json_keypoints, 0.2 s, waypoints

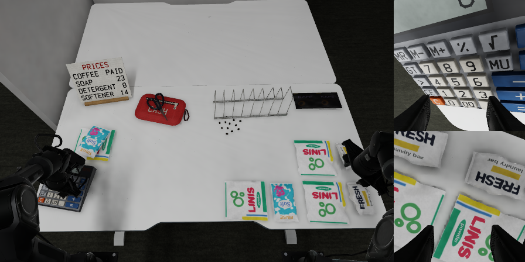R 258 -470 143, 7 -21 -98, -94 -33 0, 51. L 239 470 59, -9 41 -91, -48 -82 -32, 52. Camera 14 -7 861, 48 2 -88, 0 -100 -2
{"right": {"points": [249.9, -445.6, 260.3, 291.9, -458.6, 143.1, 224.7, -482.4, 143.3]}, "left": {"points": [250.2, 421.2, 167.8, 221.7, 441.1, 47.4, 256.0, 499.9, 70.5]}}

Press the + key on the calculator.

{"right": {"points": [249.6, -444.4, 259.6, 291.5, -458.5, 142.4, 223.5, -482.2, 143.0]}, "left": {"points": [229.4, 401.1, 152.8, 201.6, 421.2, 32.4, 236.1, 479.8, 55.6]}}
